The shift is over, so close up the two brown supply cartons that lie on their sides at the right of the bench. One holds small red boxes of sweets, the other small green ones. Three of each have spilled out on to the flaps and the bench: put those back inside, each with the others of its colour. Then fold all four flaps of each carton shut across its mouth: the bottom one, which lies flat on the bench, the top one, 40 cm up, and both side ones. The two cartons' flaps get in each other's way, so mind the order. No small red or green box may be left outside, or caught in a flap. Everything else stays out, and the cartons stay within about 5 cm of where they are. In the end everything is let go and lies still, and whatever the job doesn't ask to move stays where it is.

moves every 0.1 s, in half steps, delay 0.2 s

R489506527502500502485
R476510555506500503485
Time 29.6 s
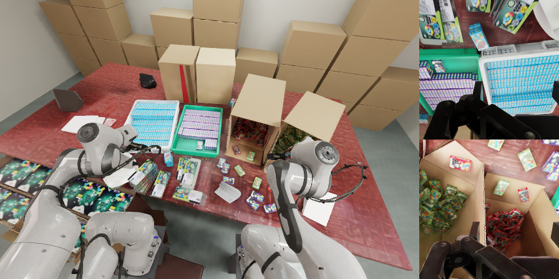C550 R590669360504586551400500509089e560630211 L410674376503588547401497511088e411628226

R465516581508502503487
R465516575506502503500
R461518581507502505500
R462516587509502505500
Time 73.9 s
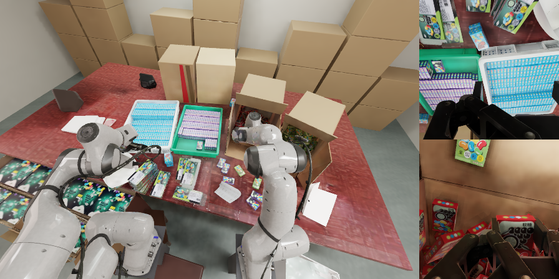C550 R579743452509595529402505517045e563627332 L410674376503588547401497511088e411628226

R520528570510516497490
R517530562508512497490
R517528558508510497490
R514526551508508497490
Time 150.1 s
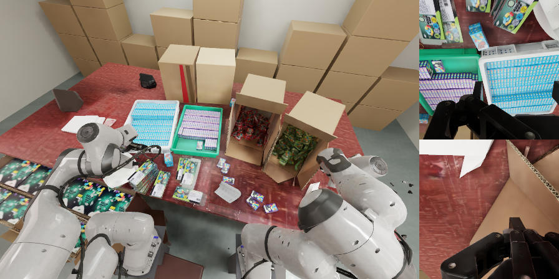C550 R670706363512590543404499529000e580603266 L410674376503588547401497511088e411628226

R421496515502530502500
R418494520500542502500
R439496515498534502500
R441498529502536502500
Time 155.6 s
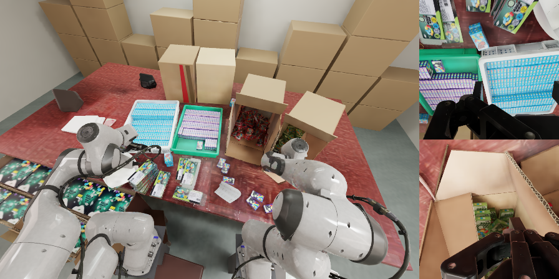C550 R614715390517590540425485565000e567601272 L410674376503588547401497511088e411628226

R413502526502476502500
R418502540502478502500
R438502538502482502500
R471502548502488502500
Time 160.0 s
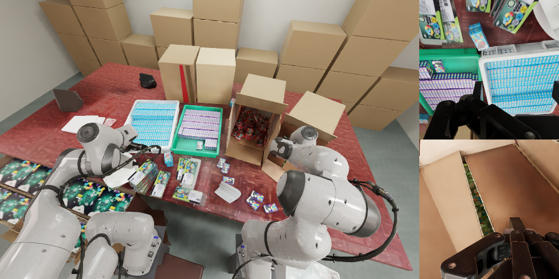C550 R632705409522586547435477573000e574603285 L410674376503588547401497511088e411628226

R397490530498454484500
R420492522499468488500
R418494518499472492500
R411498517500476496500
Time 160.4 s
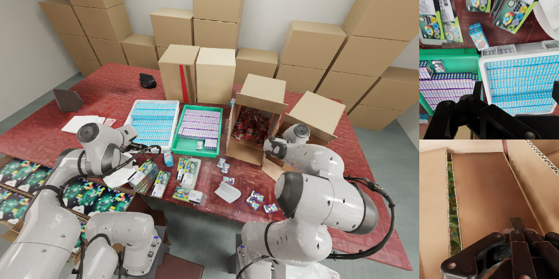C550 R620705414518585549420484558000e573603285 L410674376503588547401497511088e411628226

R413500514500478496500
R406502525500480498500
R405502533500482500500
R404502542500482500500
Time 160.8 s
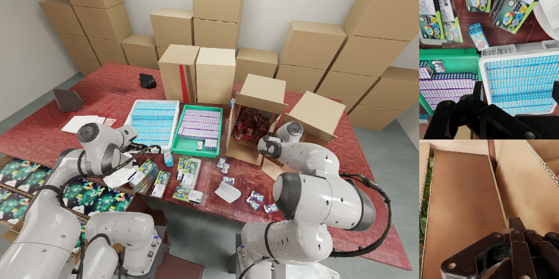C550 R610704418515585551414486548000e572603286 L410674376503588547401497511088e411628226

R412504555500488504500
R419506566501494506500
R426506573501498508500
R444506555499500508500
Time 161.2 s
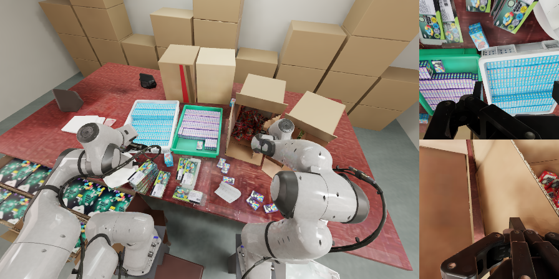C550 R600703424511584552410486542000e571603288 L410674376503588547401497511088e411628226

R449506560499506510500
R455504562497510512500
R455502566497510512500
R461502549497508510500
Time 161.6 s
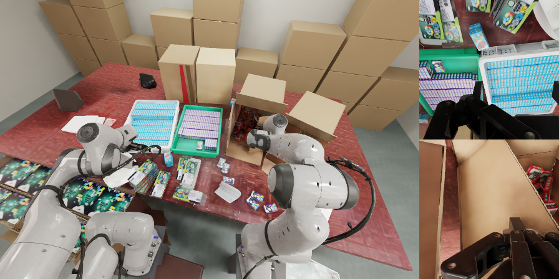C550 R593704435508584554410483541000e571605297 L410674376503588547401497511088e411628226

R467504544499508508500
R474504537499508508500
R476502533497508506500
R477500527497506506500
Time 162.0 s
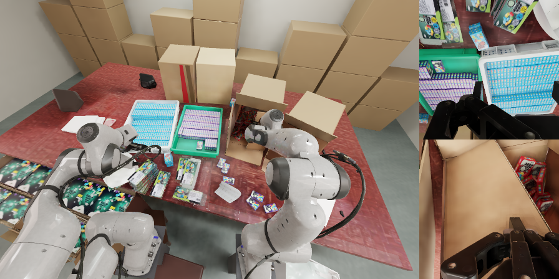C550 R590704444507584554413479544000e572608304 L410674376503588547401497511088e411628226

R478500521496506504500
R484500514496504504500
R487500512
R491498509
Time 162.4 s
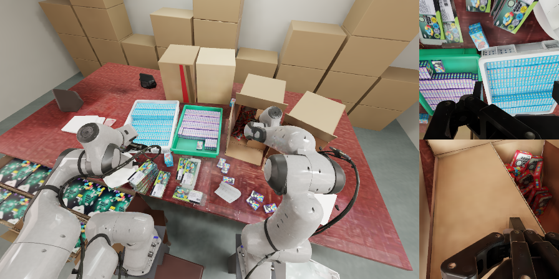C550 R589704449506584554414477546000e572609308 L410674376503588547401497511088e411628226

R493498509
R493498505
R492498503
R492498503
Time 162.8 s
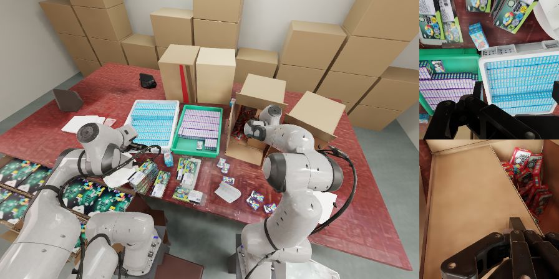C550 R589704451506584553414477546000e573611310 L410674376503588547401497511088e411628226

R492498503
R492498503
R492498503
R492498503
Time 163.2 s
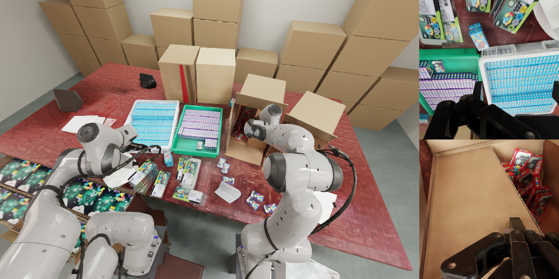C550 R589704451506585552414477546000e573611310 L410674376503588547401497511088e411628226

R492498503
R492498503
R494498503
hold
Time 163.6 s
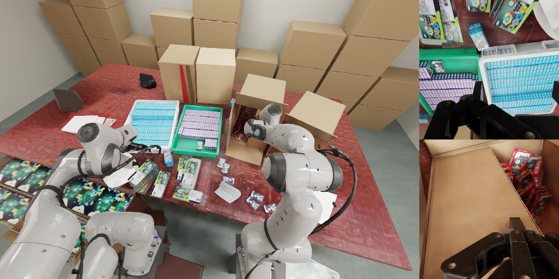C550 R589704451506585552415477547000e573611310 L410674376503588547401497511088e411628226

hold
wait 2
R485500476
R468500449502496498500
R456502433
